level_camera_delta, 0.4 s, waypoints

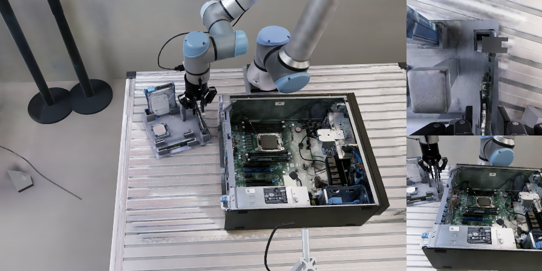R -17 1059 811, 2 100 -2, 95 -1 31, 29. Camera 1158, 0 83 55, 100 0 0

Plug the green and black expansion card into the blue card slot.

R500533499500500500500
